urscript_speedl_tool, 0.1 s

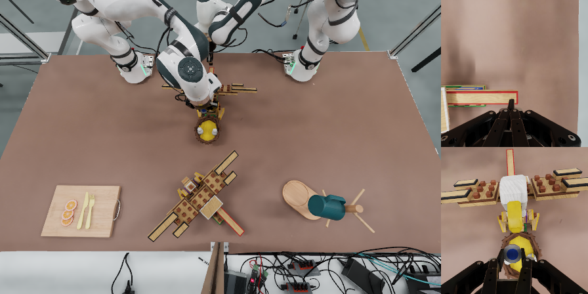R -90 727 451, -1 97 24, 99 4 -10, 35. L -71 833 834, 0 100 0, 6 0 100, 0. Camera 939, -2 94 34, 100 2 0

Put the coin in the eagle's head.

speedl(in_tool([0.025, 0.013, 0.005, 0.00, 0.01, -0.06]), a=5) # right
rq_move(255) # right
speedl(in_tool([0.000, 0.000, 0.000, 0.00, 0.00, 0.00]), a=5) # left
rq_move(255) # left
